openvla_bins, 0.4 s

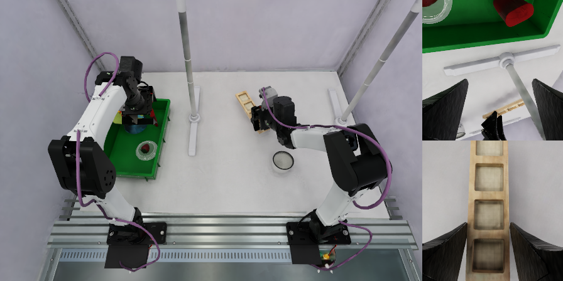R 192 -96 943, -35 -45 82, 91 -38 18, 54. L -214 -106 843, -5 19 98, -5 -98 19, 82. Camera 847, -4 -50 -87

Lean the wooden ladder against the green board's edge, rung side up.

97 152 104 135 117 116 38 158 132 116 129 138 161 245
